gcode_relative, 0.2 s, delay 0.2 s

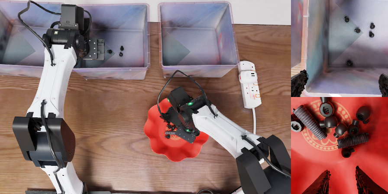R 248 -122 50, -1 -13 -99, 86 -51 5, 31. L 490 247 196, 43 2 -90, 2 -100 -1, 89. Camera 57 45 914, 35 0 -94, 2 -100 1

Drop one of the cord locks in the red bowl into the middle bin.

T1 G91 G1 X-0.1 Y-0.5 Z-0.1 A-0.2 B0.0 C-0.2 S32.3
T2 G91 G1 X-17.5 Y18.5 Z-1.1 A0.1 B-2.0 C2.1 S89.2
